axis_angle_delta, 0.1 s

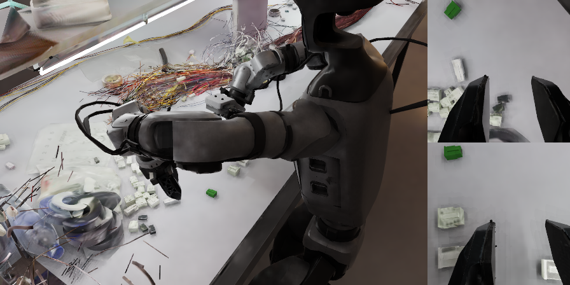R 262 -15 41, 6 69 -72, 99 -11 -3, 41. L 201 213 111, -25 -24 -94, -71 70 0, 33. Camera -156 624 656, 43 -65 -63, -83 -55 0

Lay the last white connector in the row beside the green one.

right position: 2.9 -3.9 -0.5; rotation: -0.76 -0.13 -0.63 5.1; gripper: 4.1
left position: 0.0 0.0 0.0; rotation: -0.32 -0.40 0.86 0.1; gripper: 3.3
